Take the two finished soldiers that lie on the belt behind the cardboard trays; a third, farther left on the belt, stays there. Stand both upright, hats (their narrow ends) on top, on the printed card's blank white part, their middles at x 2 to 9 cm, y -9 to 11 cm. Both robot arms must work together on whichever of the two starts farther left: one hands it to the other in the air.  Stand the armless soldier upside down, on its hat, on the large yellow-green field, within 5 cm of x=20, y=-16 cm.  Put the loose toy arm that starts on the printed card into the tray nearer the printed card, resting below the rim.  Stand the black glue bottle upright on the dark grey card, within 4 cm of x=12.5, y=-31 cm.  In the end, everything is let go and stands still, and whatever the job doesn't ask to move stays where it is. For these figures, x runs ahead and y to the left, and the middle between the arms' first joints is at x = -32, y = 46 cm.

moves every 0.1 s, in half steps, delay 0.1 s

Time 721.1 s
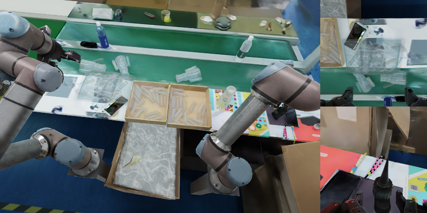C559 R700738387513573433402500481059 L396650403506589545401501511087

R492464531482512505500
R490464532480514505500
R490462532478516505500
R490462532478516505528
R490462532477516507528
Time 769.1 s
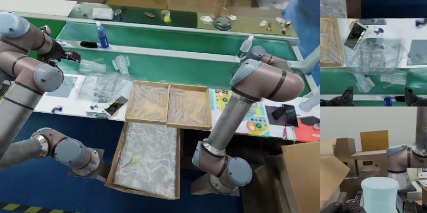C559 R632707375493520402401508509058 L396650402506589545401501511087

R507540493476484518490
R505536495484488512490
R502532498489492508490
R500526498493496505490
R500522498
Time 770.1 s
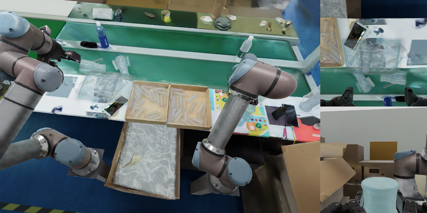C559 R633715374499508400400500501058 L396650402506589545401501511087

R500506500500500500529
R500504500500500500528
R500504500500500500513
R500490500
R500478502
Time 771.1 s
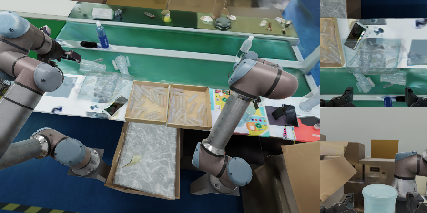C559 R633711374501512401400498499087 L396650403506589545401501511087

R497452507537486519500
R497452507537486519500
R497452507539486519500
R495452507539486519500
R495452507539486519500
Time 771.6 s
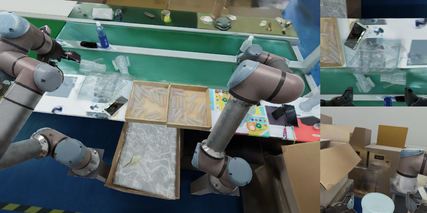C559 R633704375505531405401489491087 L396650403506589545401501511087

R495464507531490516500
R497474505522492511500
R496484503513496506500
R498490502507498503500
R498494500
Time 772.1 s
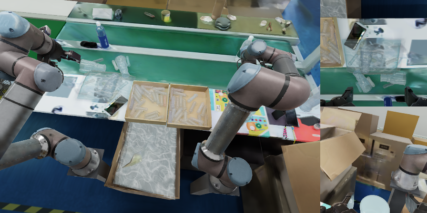C559 R632700376507545411403484484087 L396650403506589545401501511087

R498496500
hold
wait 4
L503502508
L512508529498498500500
L528516559496496499500
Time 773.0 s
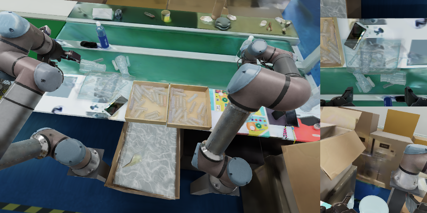C559 R632699376507546411403483484087 L396650403506589545401501511087

L546530598494494499500
L564550638492490497500
L581576674490488497500
L595606703488486498500
L578590663490488497500
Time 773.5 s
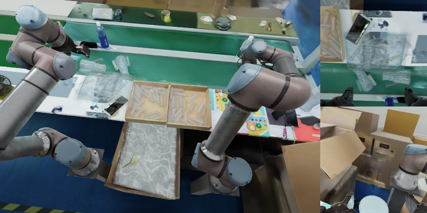C559 R632699376507546411403483484087 L404655418505590542400502508087

L583618676488488498500
L589648685488486498500
L571624647490490499500
L578660663488488500500
L582692666488486500500
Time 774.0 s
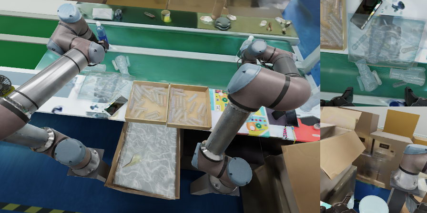C559 R632699376507545411403483484087 L416673445503593537400503501087

L565660632490488499500
L568690636490488499500
L565714632488486500500
L551674602492490499500
L550694598490488499500
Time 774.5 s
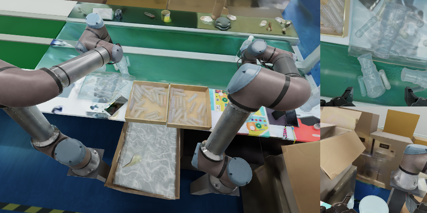C559 R632699376507545411403483484087 L426700466501595531400503494087

L545698587490490499500
L541700579490490499500
L536686566492490499500
L525646547494492499500
L516598530496494501500
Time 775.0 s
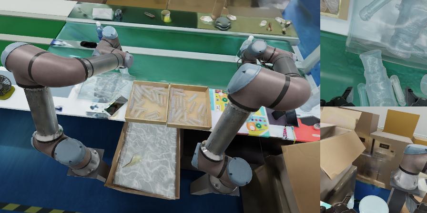C559 R632699376507545411403483484087 L433729479500596527401503489087

L510558517
L505530509
L503516506
L502508502
hold
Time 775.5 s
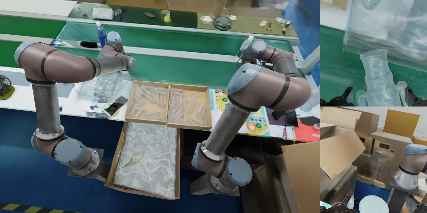C559 R632699376507545411403483484087 L434738482499597525401502487087

hold
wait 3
L500508498494492499500
L499520494490484497500
L499532494484478498500
L497542494479472497500
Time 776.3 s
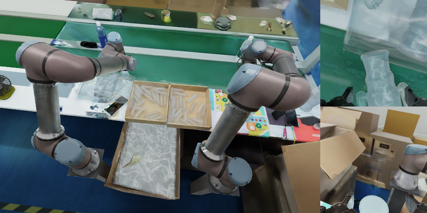C559 R632699376507545411403483484087 L435739482499597524401502484087

L495546495477472497500
L495548497477470497500
L496548499479474497500
L498548500480478499500
L498542500486484498500
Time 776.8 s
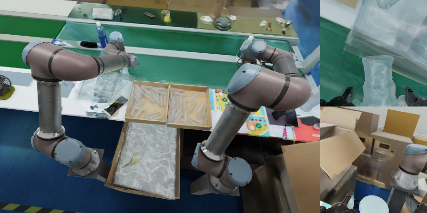C559 R632699376507545411403483484087 L434746481497599513405501470087

L498538500490490499500
L498530500494494499500
L498524502
L498518502498498500460
L498512502500498500460
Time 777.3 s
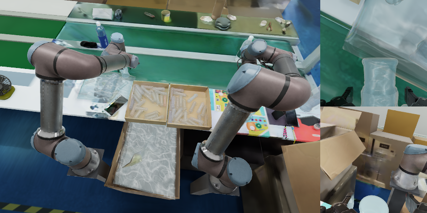C559 R632699376507545411403483484087 L434751481497600507406500465087

L498508502500500500460
L498504500
L498504500500500500460
L498502500500500500460
L498502500500500500460
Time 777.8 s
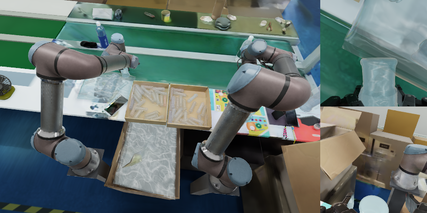C559 R632699376507545411403483484087 L434752482497600507406500465060

L498502498500500500460
L498492498
L498480498
L500468498497494492490
L500458498494490487490
L506448499490482475490
L508444501487478467490
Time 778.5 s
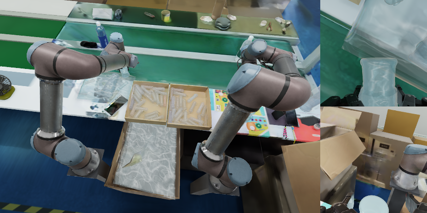C559 R632699376507545411403483484087 L434750481499600506407502463060

L508444501484474462490
L510442501484472458490
L510442501482470456490
L512440500482470456490
L512440500482470456490
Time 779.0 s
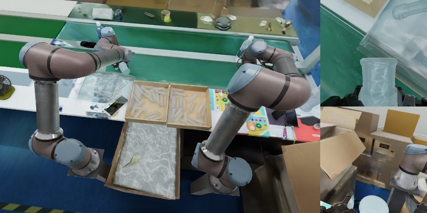C559 R632699376507545411403483484087 L435743481518598499414515451060

L512440500482470456490
L512442500484470456490
L512442500484470456490
L512442500484470456490
L512442500482470456490
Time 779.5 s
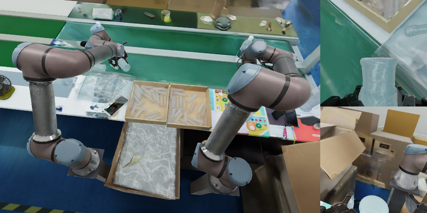C559 R632699376507545411403483484087 L436736480541591494428528436060

L510454501487478465490
L508466501491484477490
L504478501496490486490
L502488502497496492490
L502492502
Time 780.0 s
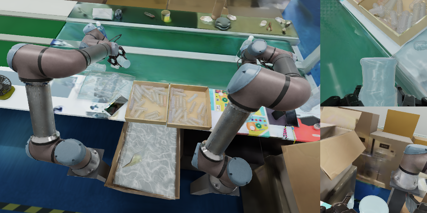C559 R632699376507545411403483484087 L438730480555583494441534427060

L502494502
L502496502
L502496502
hold
hold
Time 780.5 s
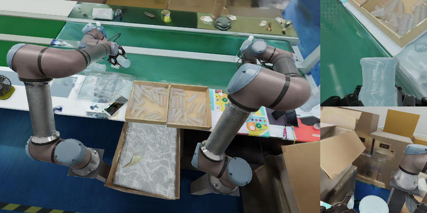C559 R632699376507545411403483484087 L438729480557582493442534426060

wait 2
L504502501
L515502504502498502490
L532502510502494502490
L555504514504490501490
L579504519506486501490
L604504522506484501490
L629502524508480499490
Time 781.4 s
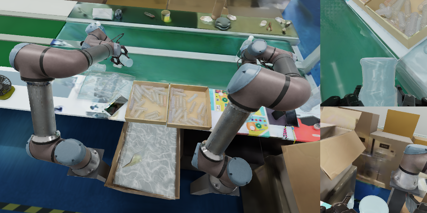C559 R632699376507545411403483484087 L444729482556583497444535425060

L651500525510476497490
L675494522511472494490
L694488515511470490490
L713480504510468484490
L727472492509466479490
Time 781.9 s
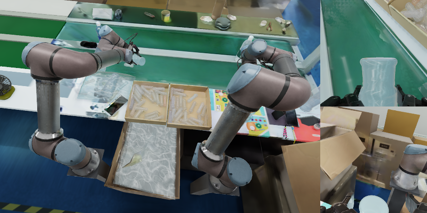C559 R632699376507545411403483484087 L467729486557582508454540421060

L739464478508466473490
L747454461505464465490
L751446444502466459490
L691456451501474465490
L691448435499476462490
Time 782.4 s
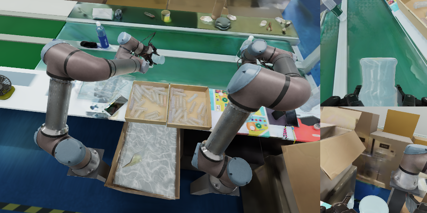C559 R632699376507545411403483484087 L502723483565572522475549417060

L691442420496476458490
L702432399491476451490
L709422380488478443490
L705416362483480440490
L693414349479484436490
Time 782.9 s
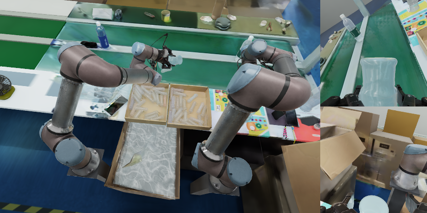C559 R632699376507545411403483484087 L532713471577556530497550414060

L676412342475488437490
L657414338473492437490
L637418339471496439490
L617424344470498444490
L597432355470502448490
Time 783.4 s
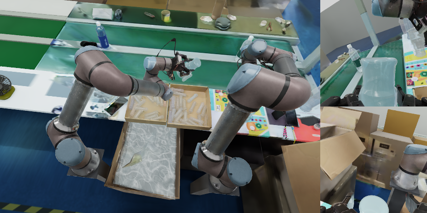C559 R632699376507545411403483484087 L558700448590533530517537409060

L578440368473504455490
L561450386476504461490
L546460409480504471490
L531472433485504478490
L518484457490502485490
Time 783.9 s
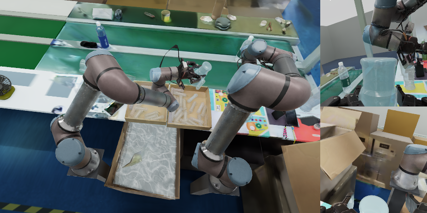C559 R632699376507545411403483484087 L570691429595515526523521405060

L509492475495502493490
L504498487
L501500494
hold
hold
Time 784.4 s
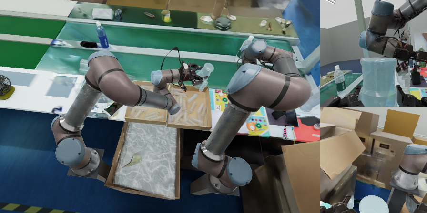C559 R632699376507546411403483484087 L572689425596512525522517404060

hold
R492502503504500501500
R469506512517502508500
R436510531537504519500
R397512557561504532500
R361506590587500544500
R334492626611490557500
R312468658630478564500
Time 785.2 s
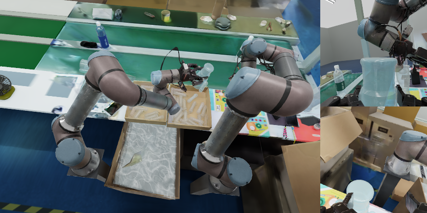C559 R621700382499565424405476481087 L572690425596512524522516404060

R299432680643462567500
R343434645614466549500
R343402643615454544500
R345376633615448538500
R343356621616442534500
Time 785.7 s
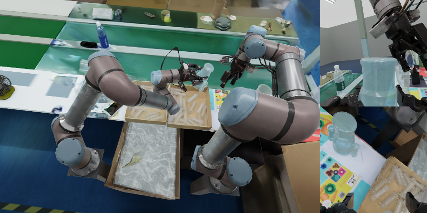C559 R595693405482595476418472450087 L572690425596512524522516404060

R353352602607444529500
R383372573586454520500
R420410546558468512500
R451444525533480507500
R473470512517488504500
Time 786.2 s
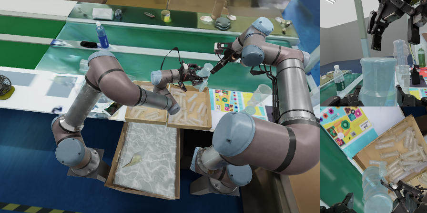C559 R576674419469593518437494422087 L572690425596512524522516404060

R486486504508494501500
R494494501
hold
hold
hold
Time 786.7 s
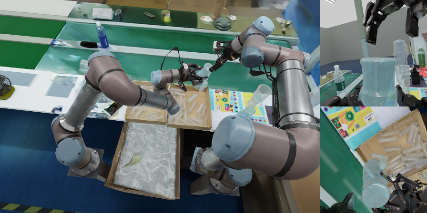C559 R574671420468592522440498420087 L572690425596512524522517404060

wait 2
R499512506505498503500
R496522513509498505500
R492530517515496508500
R491536520518494510500
R489538520520494511500
R486540518522492511500
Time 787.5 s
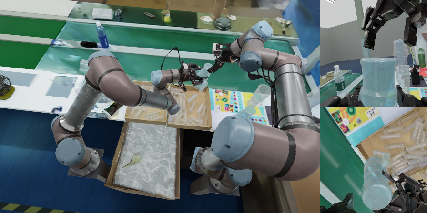C559 R573675422465590526442501419087 L572690425596512524522517404060

R484540518518494510500
R482540517513496506500
R486534514508498503500
R488530512
R491522509
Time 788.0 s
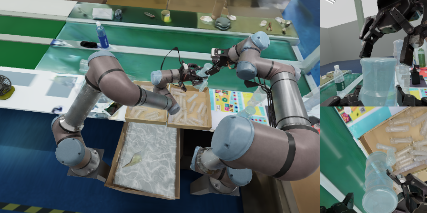C559 R571680424460586532444505417087 L572690425596512524522517404060

R493516507
R497510505500500502460
R498506502500500502460
R498504502498500502460
hold
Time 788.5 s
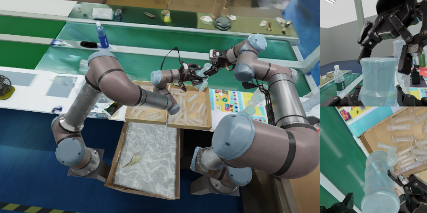C559 R569682425460586533444506417087 L572690425596512524522517404060

R502502500500500500460
R502500500500500500460
R502500500500500500460
R502500500500500500460
R502500500500500500460
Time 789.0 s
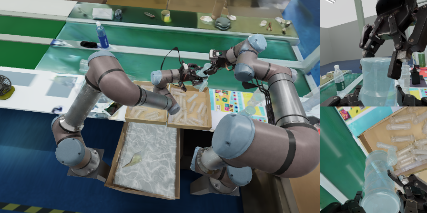C559 R569683425459585533444505417060 L572690425596512524522517404060

hold
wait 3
L500500500500500500527
L500500500500500500527
L500500500500500500527
L498500500500500500527
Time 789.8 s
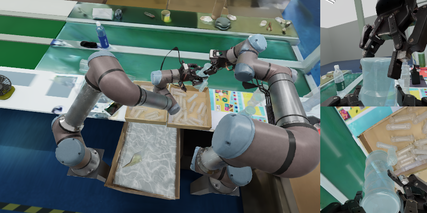C559 R569683425459585533444505417060 L572690425596512524522517404063

R507500503 L492500497500500500523
R513500504 L485500496500500500508
R521500507 L475498493
R527498508 L471496492
R527498508 L471494492
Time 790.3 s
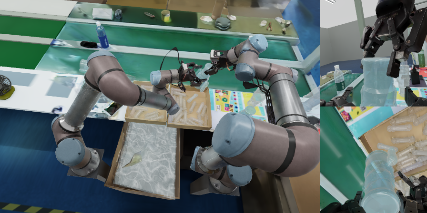C559 R571683425459585532444505417060 L571690425596511524522517404087

R527494506 L471490494
R523492507 L473488494
R521490507 L475486495
R519488505 L479486495
R517480506 L479480495
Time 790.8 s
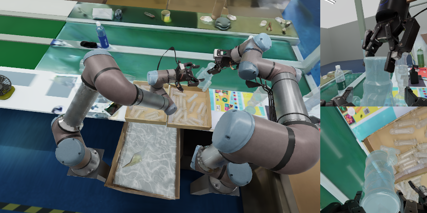C559 R575682426459585532444505417060 L566688424596511524522516404087

R517472506 L481472495
R517464506 L481464497
R515460506 L483460496
R511468505 L488468498
R507476503 L492478499
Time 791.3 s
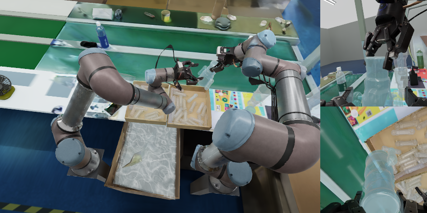C559 R578679427459585532444505417060 L564684423596511524522517404087

R504484501 L496488499
R502490500 L496496501
R500494500 L498500500
hold
hold
